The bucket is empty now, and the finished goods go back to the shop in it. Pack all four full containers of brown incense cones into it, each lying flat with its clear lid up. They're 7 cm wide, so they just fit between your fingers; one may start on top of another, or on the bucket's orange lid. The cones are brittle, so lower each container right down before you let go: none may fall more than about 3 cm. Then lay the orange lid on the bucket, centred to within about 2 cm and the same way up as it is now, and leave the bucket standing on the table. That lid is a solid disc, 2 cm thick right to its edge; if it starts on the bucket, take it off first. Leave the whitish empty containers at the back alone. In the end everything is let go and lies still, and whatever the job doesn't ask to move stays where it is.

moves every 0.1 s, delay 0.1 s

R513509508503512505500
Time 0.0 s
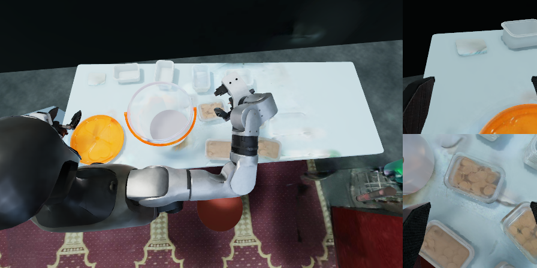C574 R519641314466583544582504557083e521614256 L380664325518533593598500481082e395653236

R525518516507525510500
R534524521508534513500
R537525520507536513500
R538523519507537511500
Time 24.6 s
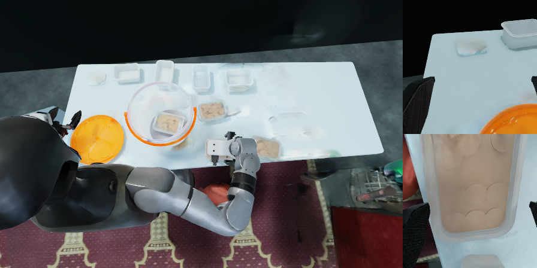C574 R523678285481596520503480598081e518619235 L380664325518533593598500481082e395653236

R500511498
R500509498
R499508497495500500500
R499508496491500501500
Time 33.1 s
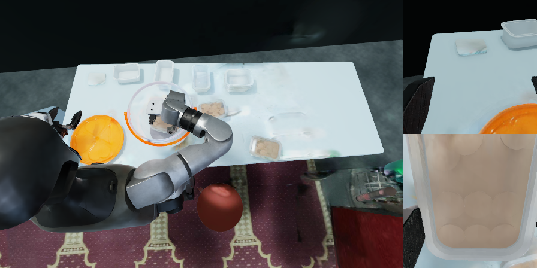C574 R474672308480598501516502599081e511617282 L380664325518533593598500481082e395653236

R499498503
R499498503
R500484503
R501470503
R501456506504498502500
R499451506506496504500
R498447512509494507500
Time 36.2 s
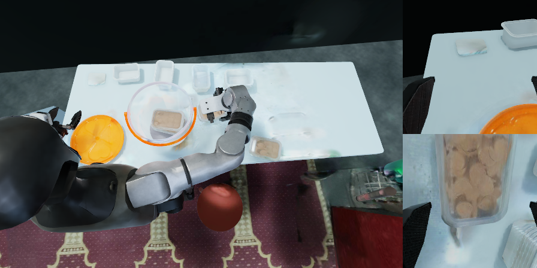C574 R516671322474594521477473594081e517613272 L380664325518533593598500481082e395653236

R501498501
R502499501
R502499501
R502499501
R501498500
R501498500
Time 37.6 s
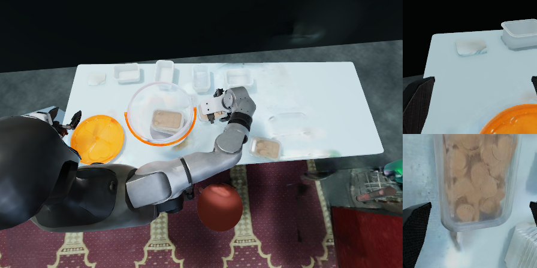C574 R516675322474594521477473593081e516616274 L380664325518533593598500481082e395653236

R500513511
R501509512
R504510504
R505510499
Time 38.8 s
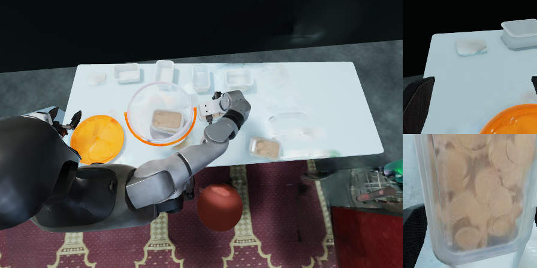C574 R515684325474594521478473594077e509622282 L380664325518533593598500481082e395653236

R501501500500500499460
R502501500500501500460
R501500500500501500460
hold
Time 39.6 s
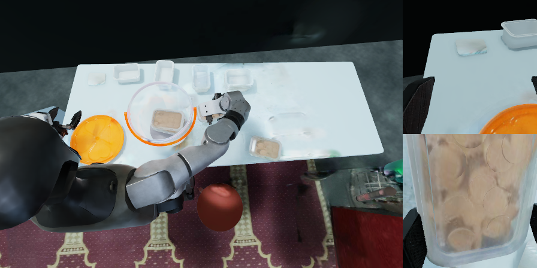C574 R515684325474594522478472593072e510622280 L380664325518533593598500481082e395653236

R501469501
R499451514503508502490
R495442529508515504490
R496439535509521505490
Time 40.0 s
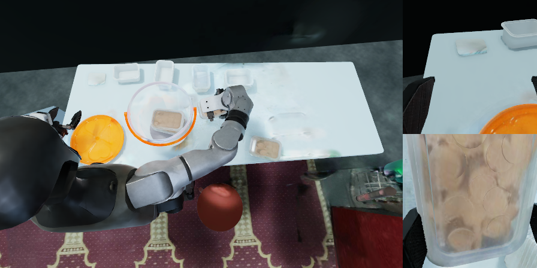C574 R517674326478595523481473594072e514617277 L380664325518533593598500481082e395653236

R495437537510524506490
R490437534510524509490
R488437528509523510490
R478438520508519511490
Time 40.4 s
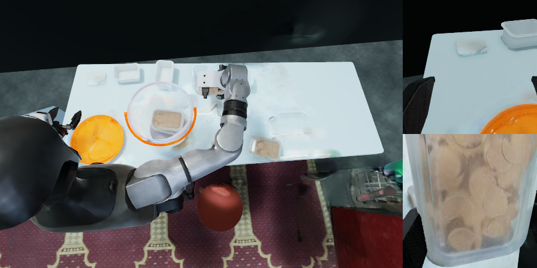C574 R515654339481590539507462592072e515610276 L380664325518533593598500481082e395653236

R471440513506516512490
R460447501504509511490
R454453493502504509490
R451464482499498506490
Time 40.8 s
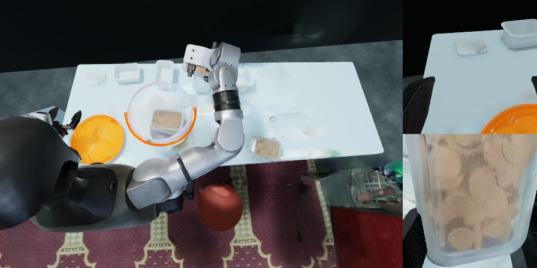C574 R504635343478585549525457587072e515604277 L380664325518533593598500481082e395653236

R450472477498495504490
R465484480498495502490
R479490487499497501490
R492494495
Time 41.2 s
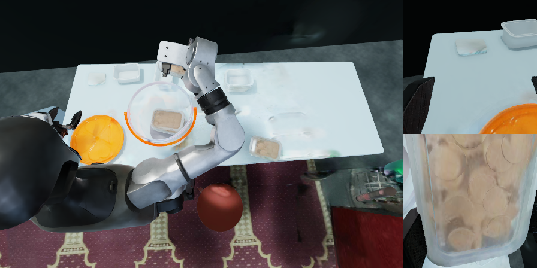C574 R489626337473585546522459589072e515601278 L380664325518533593598500481082e395653236

R497495498
R499496500
R499497500
R500497500
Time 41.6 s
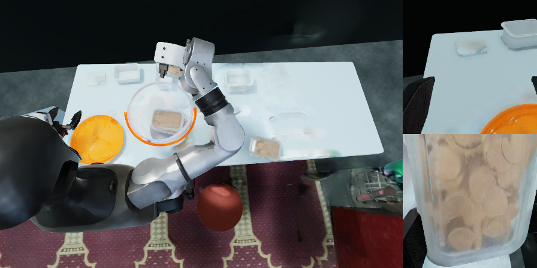C574 R488626336473585546521459589072e515600278 L380664325518533593598500481082e395653236

R500497500
R500497500
R500497500
R500497500
R500497500
R500497500
R500497501
R500497501
R500497501
R499497500
R499497500
R499498500
R500498501
R485503485497495499490
R470508469495489497490
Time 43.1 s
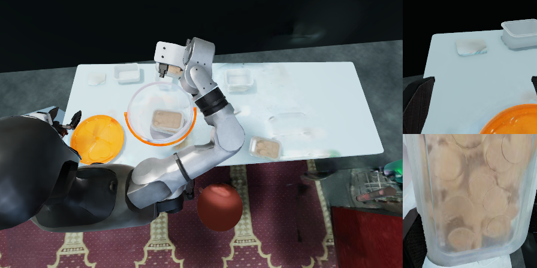C574 R488626336472585545521460589072e515600278 L380664325518533593598500481082e395653236

R463517457492485495490
R466524456491485494490
R476534462489488493490
R483542467488491493490
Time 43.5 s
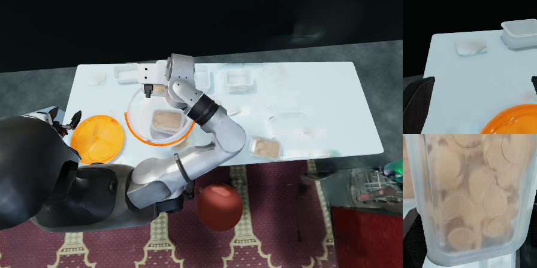C574 R476631323471590533504467594072e515601277 L380664325518533593598500481082e395653236

R492547475488495493490
R497547480490497494490
R501543487493499494490
R502539493496500495490
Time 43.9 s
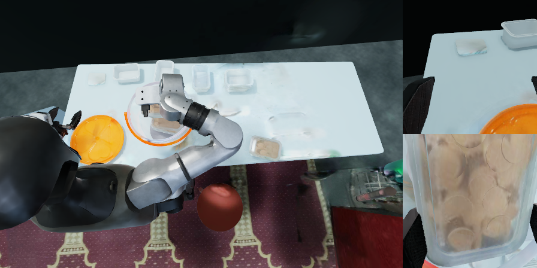C574 R473647313476595517496481598072e514605279 L380664325518533593598500481082e395653236

R502530497498500496490
R502524500
R501515502
R500510502501501500490
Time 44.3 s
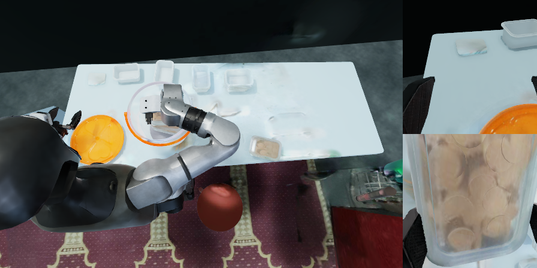C574 R474657311479597513495485599072e514609279 L380664325518533593598500481082e395653236

R500505502501501500514
R500503502501500500510
R499501502501500500509
R499501502
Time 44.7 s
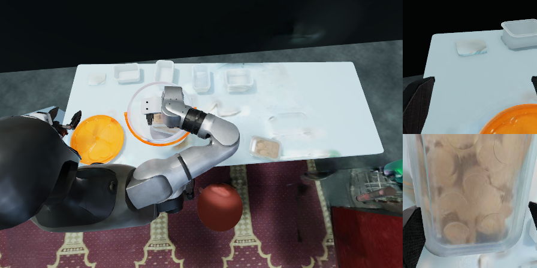C574 R474659311479597514496485599080e514610279 L380664325518533593598500481082e395653236

hold
hold
hold
hold
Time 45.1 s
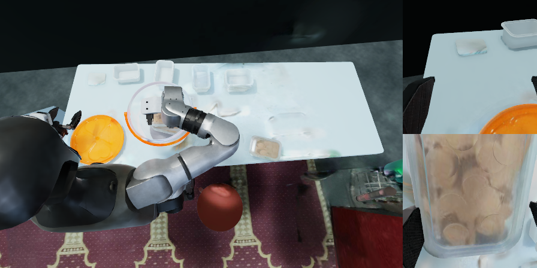C574 R473659311479597514496485599081e514611279 L380664325518533593598500481082e395653236

hold
hold
hold
hold
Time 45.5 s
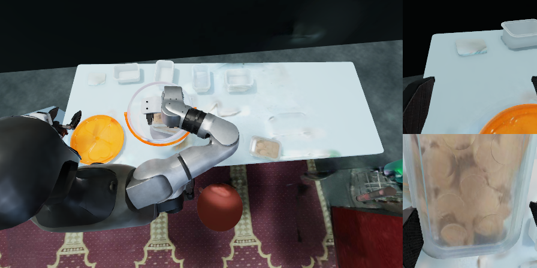C574 R474659312479597514496484599081e514610279 L380664325518533593598500481082e395653236

R501485499
R502470498
R505459502503507505500
R507458505504514511500
R512460512506521517500
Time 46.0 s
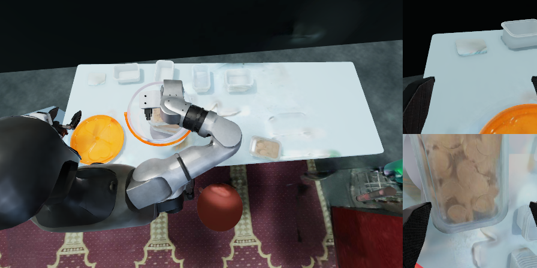C574 R475649313478596519501480598081e515606278 L380664325518533593598500481082e395653236

R515460518508523520500
R522462520509523520500
R527463521510521519500
R536467518511518515500
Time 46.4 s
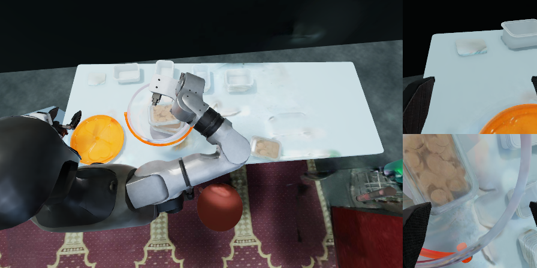C574 R482639318468589533532478592081e518604270 L380664325518533593598500481082e395653236

R543468517512515512500
R553477511511511503500
R560486507510509495500
R563504497505505486500
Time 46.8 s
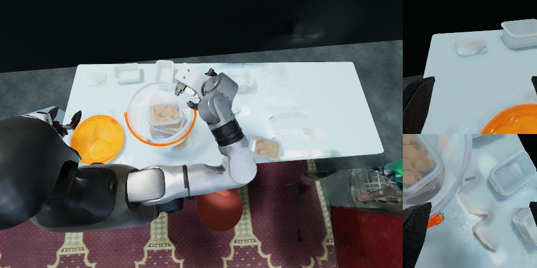C574 R498634321466582545551476582081e521606261 L380664325518533593598500481082e395653236

R562515490502502481500
R559525482498499479500
R556529477495498479500
R552530471492496480500
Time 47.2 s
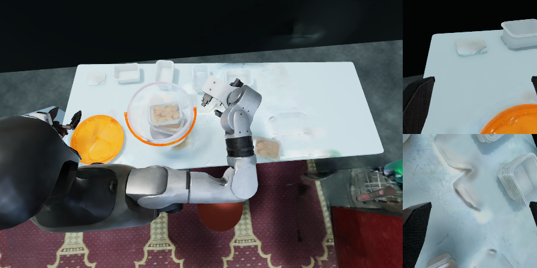C574 R520642316485588545549467581081e522610253 L380664325518533593598500481082e395653236

R550530467490495481500e500498479
R548530462488494483500e500495480
R546529460488493484500
R543529459487492485500
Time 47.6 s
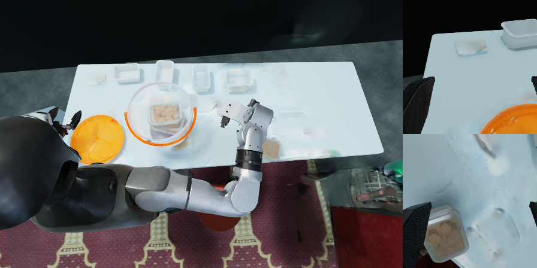C574 R538654302503595532539470587081e522611245 L380664325518533593598500481082e395653236

R542531456485492485500
R534534462486493488500
R526536470489494491500
R515529482493496495500
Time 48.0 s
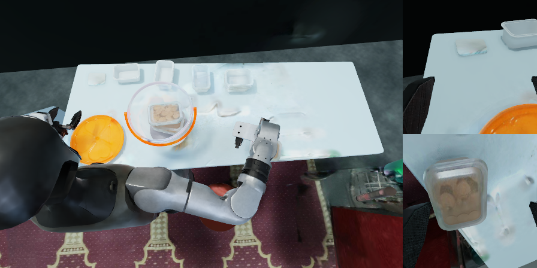C574 R551665289516597518527478594081e521611242 L380664325518533593598500481082e395653236

R507521489496498498500
R502511493
R501505495
R501501496
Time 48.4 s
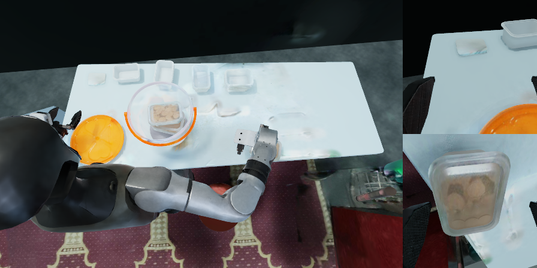C574 R553671287519597515524480595081e521613243 L380664325518533593598500481082e395653236

R500500497
R500500497
R500500497
R501500497
R501500497
R501500497
R500500497
R500500497
R500500497
R501500497
R499503494
R497505493498499500500
